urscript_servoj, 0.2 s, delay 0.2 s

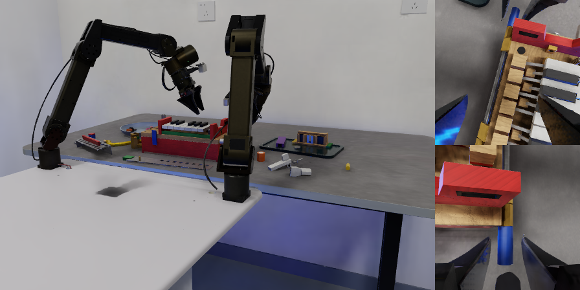R joints 11 103 71 -36 -25 -79, 385 -162 67, 23 47 -85, 97 0 26, 31. L joints -35 116 105 -54 17 36, 365 -17 145, 13 -47 -87, -97 -26 0, 72. Camera -817 -631 371, 88 40 -26, 41 -91 -1
servoj([0.1981, 1.7904, 1.2363, -0.6270, -0.4283, -1.3853]) # right
rq_move(162) # right
servoj([-0.6136, 2.0167, 1.8301, -0.9509, 0.2982, 0.6209]) # left
rq_move(40) # left

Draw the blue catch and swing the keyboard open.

servoj([0.1558, 1.6854, 1.2460, -0.7420, -0.4590, -1.4367]) # right
rq_move(160) # right
servoj([-0.6330, 1.7619, 1.5866, -0.9533, 0.1829, 0.7306]) # left
rq_move(177) # left
